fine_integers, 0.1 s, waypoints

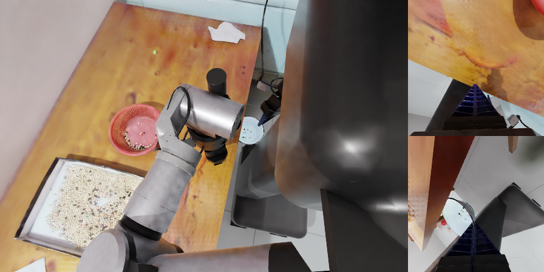R 13 -163 -53, 38 33 -86, -66 -56 -50, 3. L 164 9 76, -6 -3 -100, 50 -87 0, 2. Camera 159 193 689, 7 -33 -94, -98 -20 0
1323,-16326,-5301,-23989,11163,-2935,337,16446,938,7645,30168,7991,-984,227

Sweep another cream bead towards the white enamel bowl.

-15,-17163,-5229,-24119,11231,-2990,0,16433,909,7630,30157,7983,-966,191
